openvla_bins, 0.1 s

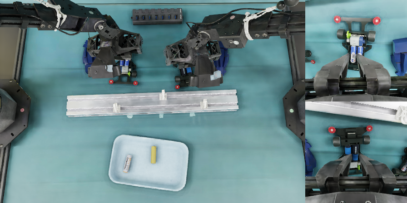R 97 -112 816, -15 28 95, -97 13 -19, 16. L -84 -135 822, 22 28 93, -97 2 23, 15. Camera 792, 0 -27 -96

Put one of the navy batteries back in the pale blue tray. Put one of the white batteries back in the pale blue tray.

128 129 128 128 128 128 62 128 128 128 128 128 129 58
